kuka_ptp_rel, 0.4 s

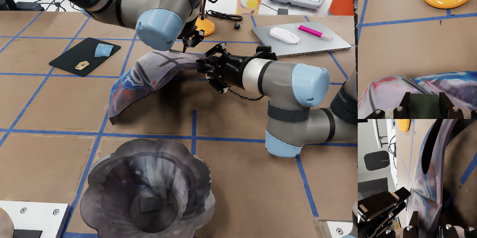R joints 99 -45 134 -245 -57 84, 507 -15 87, 67 66 -34, -33 -15 -93, 22. L joints -114 -116 -109 -20 107 -18, 587 59 93, 49 11 -86, 0 -99 -13, 38. Camera -68 11 481, 68 5 -73, 6 -100 -1

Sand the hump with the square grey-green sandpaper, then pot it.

R: PTP_REL {A1 0.08, A2 -0.01, A3 -0.18, A4 -0.26, A5 -0.10, A6 0.14}
R: GRIP(0.3)
L: PTP_REL {A1 -0.26, A2 -0.57, A3 1.24, A4 -1.67, A5 0.36, A6 -0.67}
L: GRIP(0.3)
